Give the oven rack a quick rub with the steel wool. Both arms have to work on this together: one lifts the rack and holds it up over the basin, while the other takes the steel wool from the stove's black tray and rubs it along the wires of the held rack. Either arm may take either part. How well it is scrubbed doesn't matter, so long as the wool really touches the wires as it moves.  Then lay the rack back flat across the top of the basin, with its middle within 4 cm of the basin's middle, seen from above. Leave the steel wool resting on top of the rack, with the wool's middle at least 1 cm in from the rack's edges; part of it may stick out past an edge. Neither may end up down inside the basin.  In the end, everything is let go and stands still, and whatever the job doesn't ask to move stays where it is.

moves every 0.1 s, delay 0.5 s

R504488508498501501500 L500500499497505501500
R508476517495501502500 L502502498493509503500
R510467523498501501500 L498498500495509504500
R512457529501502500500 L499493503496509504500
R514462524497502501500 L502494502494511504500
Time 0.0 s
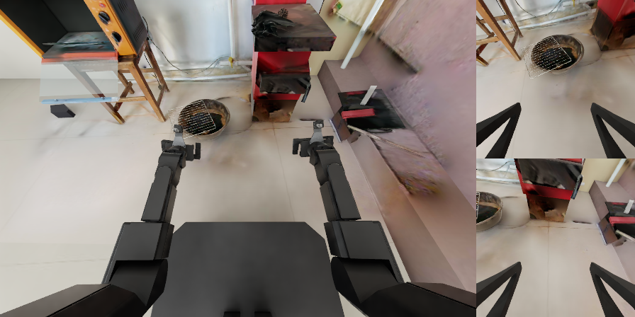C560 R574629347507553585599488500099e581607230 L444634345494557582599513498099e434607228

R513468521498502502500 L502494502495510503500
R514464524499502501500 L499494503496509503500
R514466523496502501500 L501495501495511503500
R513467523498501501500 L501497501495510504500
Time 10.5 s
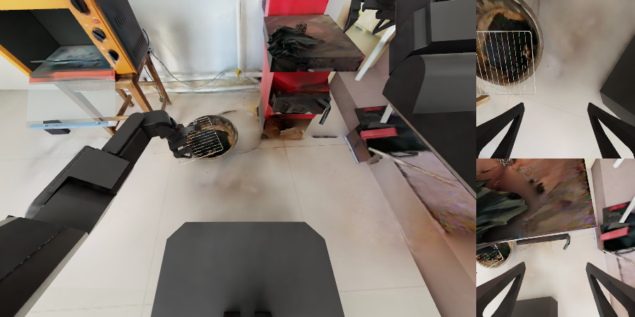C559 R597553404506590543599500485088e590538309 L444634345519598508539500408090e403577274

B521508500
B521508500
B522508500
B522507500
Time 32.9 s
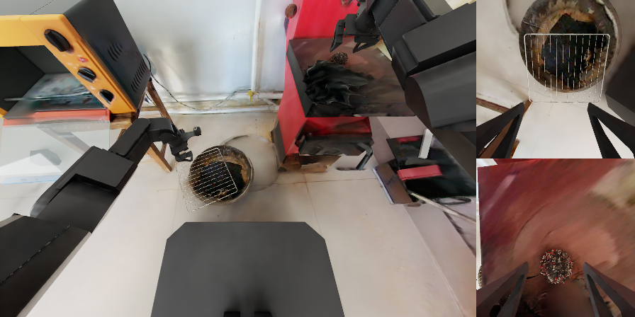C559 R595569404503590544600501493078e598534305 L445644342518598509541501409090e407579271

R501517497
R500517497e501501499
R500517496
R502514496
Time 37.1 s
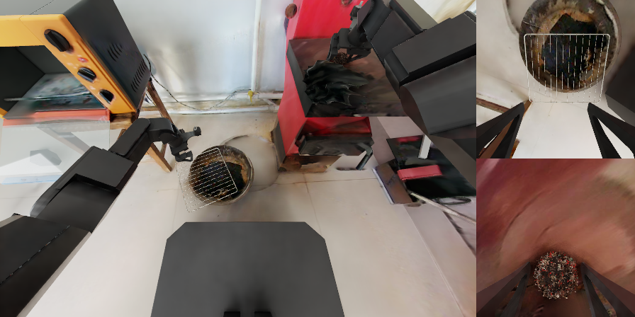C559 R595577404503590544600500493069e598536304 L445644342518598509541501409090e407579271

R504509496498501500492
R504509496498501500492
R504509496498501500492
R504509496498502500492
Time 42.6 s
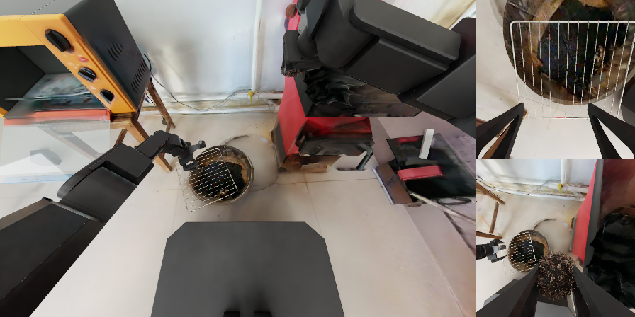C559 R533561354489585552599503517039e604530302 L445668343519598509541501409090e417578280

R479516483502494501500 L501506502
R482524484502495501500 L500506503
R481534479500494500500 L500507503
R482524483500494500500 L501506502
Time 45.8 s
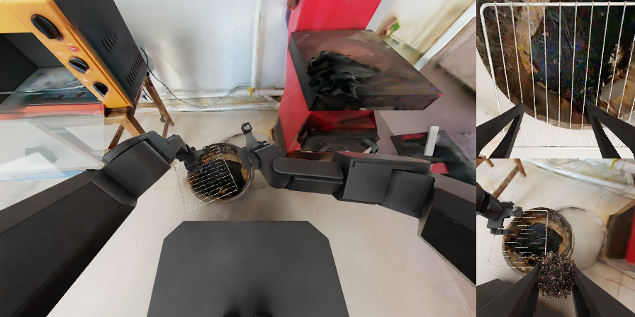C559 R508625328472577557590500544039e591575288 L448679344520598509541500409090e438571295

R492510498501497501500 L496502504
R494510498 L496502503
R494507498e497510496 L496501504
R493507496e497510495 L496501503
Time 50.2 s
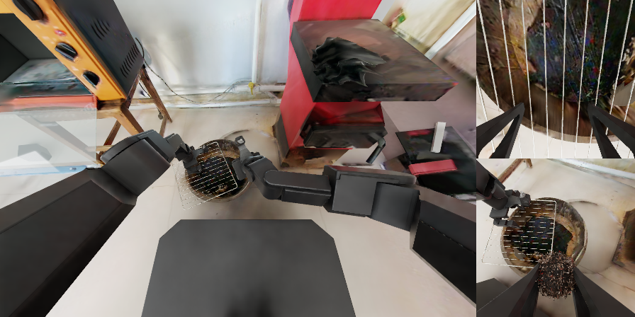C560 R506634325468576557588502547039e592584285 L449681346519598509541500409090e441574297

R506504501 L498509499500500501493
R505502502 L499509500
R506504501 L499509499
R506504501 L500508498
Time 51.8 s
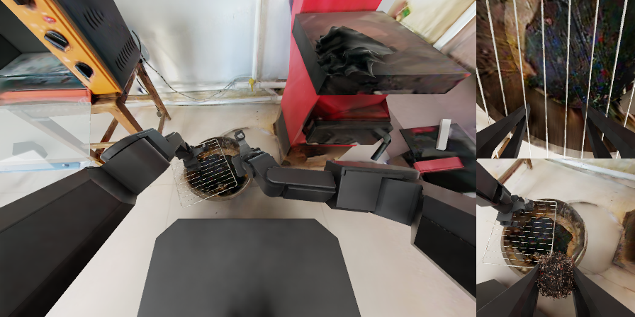C560 R500625324468576557588501547039e585578285 L443677346519598510540501408073e434570296

R502503500 L499504496
R502502500 L499504496
R502502500 L498504496
R502502500 L499504496
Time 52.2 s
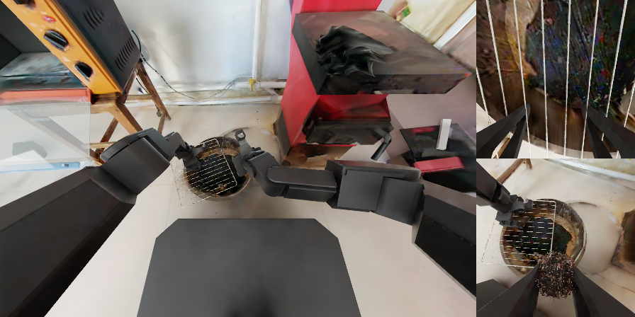C560 R500625324468575557588501547039e586578285 L443677347519598510540501408073e434570297

R502502500 L499504496
R502502500 L500504496
R501502500 L499504496
R501502501 L499503497
L500503497
L500503497
R501502501 L500503497
L499504496
L500505496e502502499
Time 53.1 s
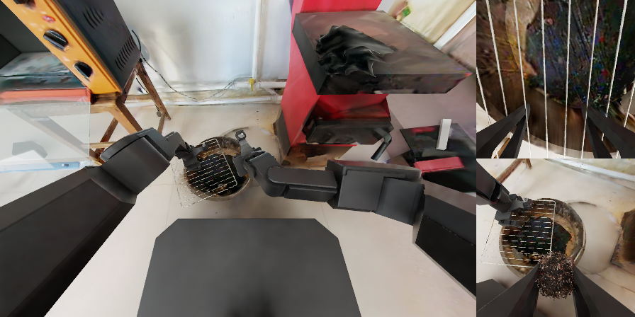C560 R500625324469575558588501547039e586577285 L443677347519598510540501408073e434569297

L501505496e505501501
L492506493499506506490
L500504496
L503504495e502503498
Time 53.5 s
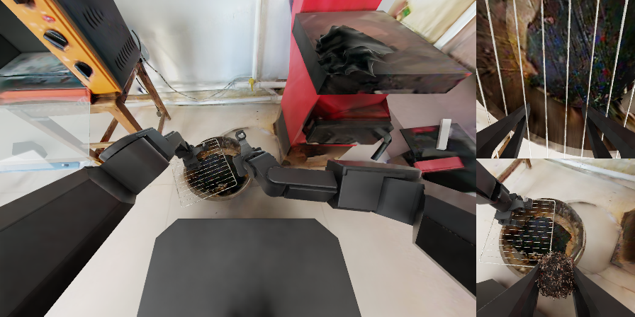C560 R500625324469575558588501547039e586577285 L443676347517598509540502408073e434569297

L502505495e505502500
L491508490498509507490e507502500
L500504496
L500504497
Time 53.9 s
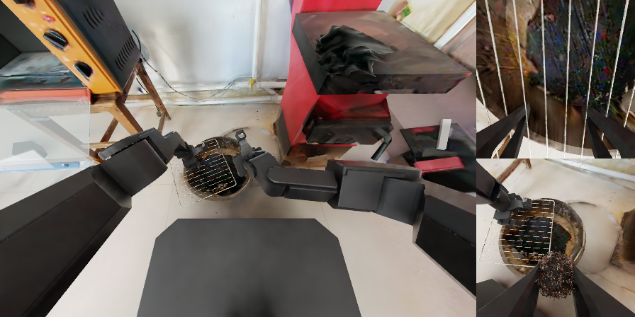C560 R500625324469575558588501547039e586577285 L444676348520597511544501410074e434569297

L501503497
R499504503 L501489497
R499507507 L502473497
R500510510 L506474496502494496490
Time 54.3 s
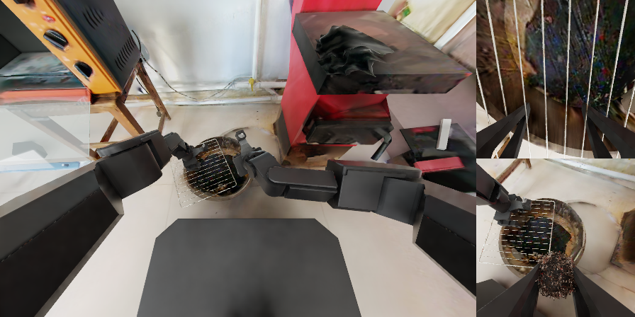C560 R500625324469575558588501547039e586577285 L442676346518598509539502408074e433569297

R499510511 L515480498503486496490
R498510511 L531486496503484495490
R496509510 L538487494502485494490
R496509510 L529486495502484495490
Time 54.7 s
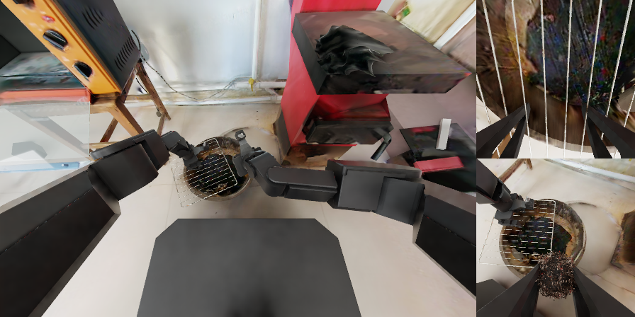C560 R500626326468575558588500548039e586577285 L440671346514599508545501410073e424571291

R496510510 L519484498503483497490
R495510510 L516484497502482498490
R495509510 L519484496502482497490
R496509509 L522485496502483497490
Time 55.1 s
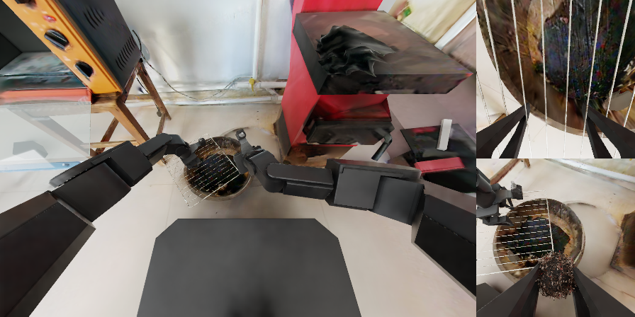C560 R501629329469575558588500548039e585578285 L446667344513598512564501423073e412575281

R496509510 L524484496502483497490
R496509510 L528484497502483496490
R496509510 L531484497502484496490
R496505507 L523489499502492496490e513515490
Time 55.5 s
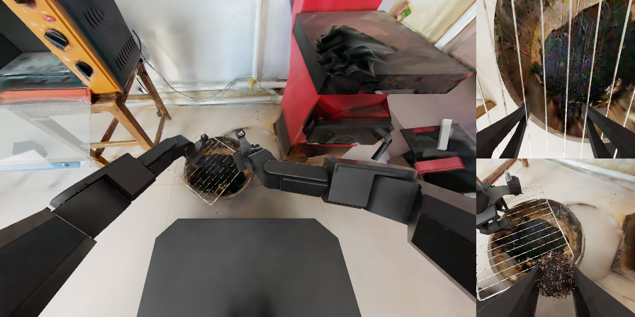C560 R500632333469575558588499548039e584578286 L449662343507598516583503445073e411581273

R496505507 L519490499503493497490e512514490
R495505507 L513491498502487498490
R495506507 L516491497501489498490
R496503504 L517493499502495497490
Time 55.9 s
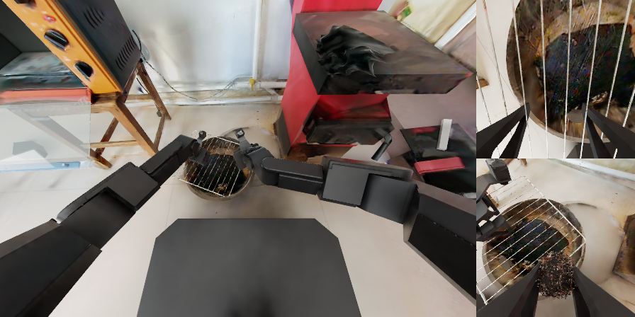C560 R500635336469575558588500548039e583578286 L453657341503598518595503470073e414586268

R496503504 L514493500502496498490
R495502504 L509493499502494499490
R495503505 L511493498501493498490
R495503505 L515492498501493498490
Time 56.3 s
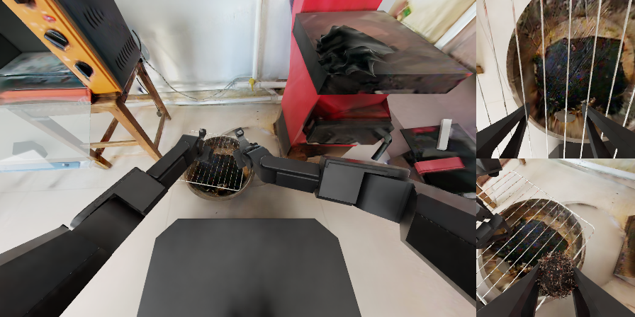C560 R499637338469575558588499548039e581578286 L456655340500598519599503485073e417590266

R495503505 L514493499502494498490
R496502503 L512495500502497498490
R496501502 L507497499
R495500501 L505498499
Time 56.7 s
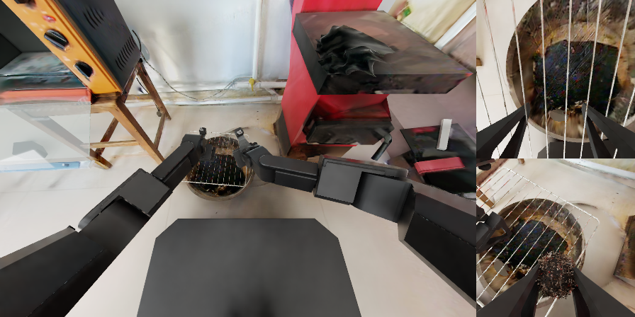C560 R499638339469575558588499548039e581579287 L459652340498598519600503495073e421592266

R496500501 L505498499
R495500501 L505498500
R495500501 L505499500
R495500501 L505499500
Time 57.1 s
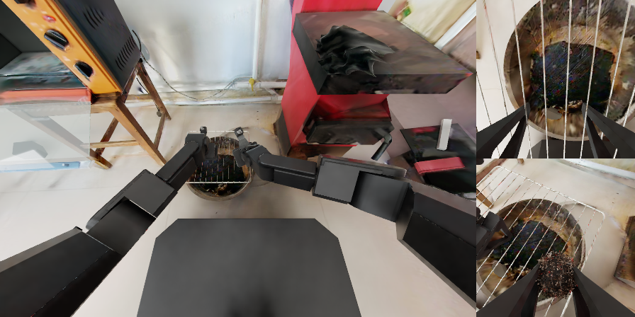C560 R499639340469576558588499548039e580579287 L461651340498598520600502500073e423593265

R495500500 L504499500
R495500500 L504499500
R496500500 L504499500
R497500500 L504499500
R498501500 L504499500
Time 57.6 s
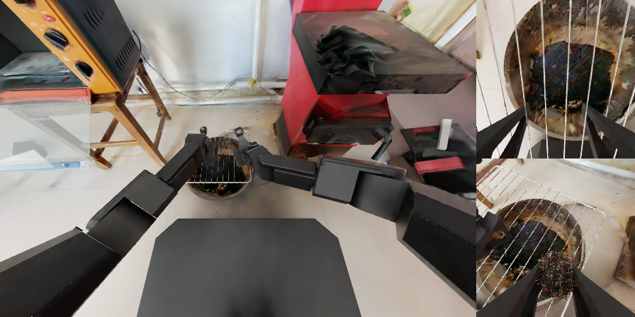C560 R499639340470576558588499547039e580579287 L461651340498598520600502500073e423593265

R498501500 L503500500
L502501500
hold
hold
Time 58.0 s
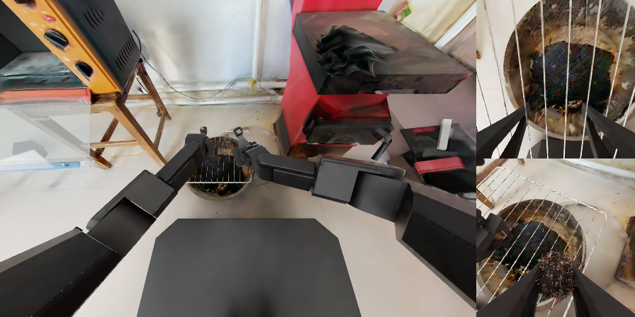C560 R499638340469575558588500547039e580579287 L461651340498598520600502500073e423593265

hold
hold
hold
hold
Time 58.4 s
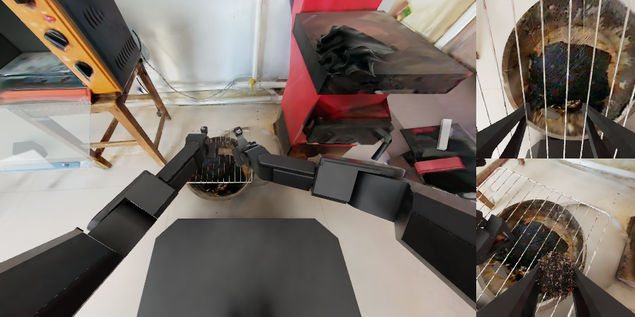C560 R498638340469575558588500547039e579579287 L462651340499598520600501500073e423593265

hold
R499510499
R498520500
R499529498
R500533497
R502528508
R502520523497501499500
R505510525
R507505523501502497500 L504498501
R506505518 L503498501
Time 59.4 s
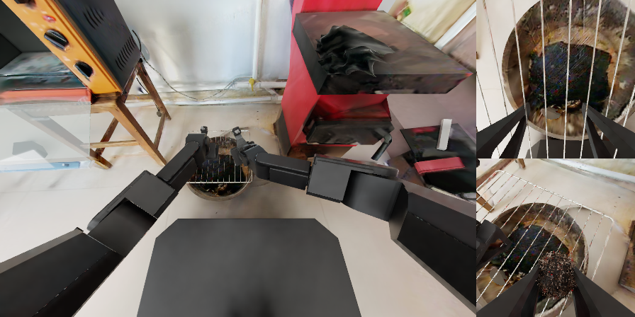C560 R496644344468574559588500548039e575580288 L462651340499598521600501500073e423593265

R505506504 L502498502
R505506490 L503498502
R503507471e512515483 L502499502
R500508459e515519478 L501499501
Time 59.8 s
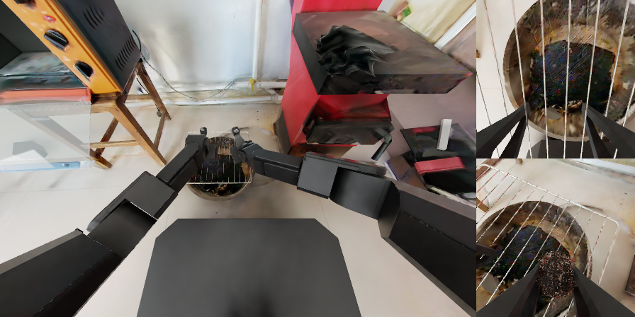C560 R496647351468575558588500548039e571579289 L461651339498598520600502500074e423593264

R499515460497499502500 L500500501
R498513462497498501500
R499511459
R498513460498497499500
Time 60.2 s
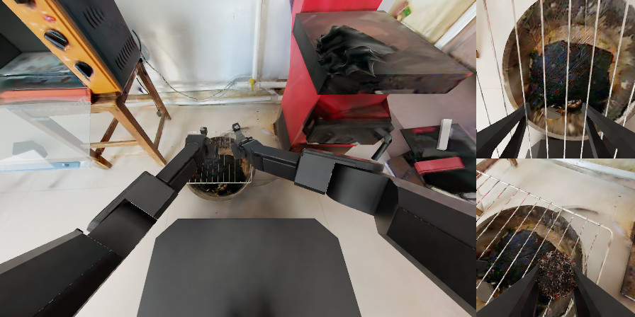C560 R496645352471574561589497546039e571579289 L462651340499598521600501500074e423593264

R498515465498497499500 L500500502
R499514469498498499500 L500500502
R499514479497497500500 L500500502
R499514491497497500500 L500499502
